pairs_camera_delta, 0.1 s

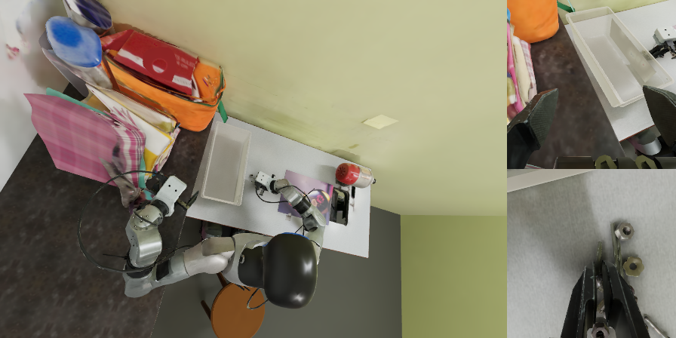R 15 71 909, -69 -3 72, 38 -86 33, 5. L -216 50 585, 27 -46 84, 79 61 8, 82. Camera 864, 31 -22 -93

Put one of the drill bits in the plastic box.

R: position x=+1 y=+5 z=-15 rotation rx=-0.2 ry=-0.7 rz=+0.3 grip=-5 | L: position x=+0 y=+0 z=+0
